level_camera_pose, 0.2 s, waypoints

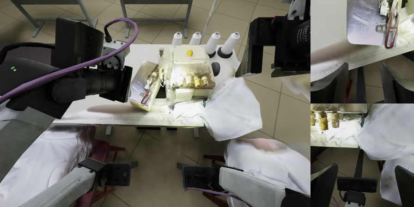R 252 246 195, -1 88 48, 100 1 -1, 87. L -119 356 207, 23 79 57, 94 -3 -33, 49. Camera 554, -2 91 41, 100 2 0
R563561299499588548600501499087 L470589302523579557594497467049

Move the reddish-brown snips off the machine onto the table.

L478592304528571565593498463048
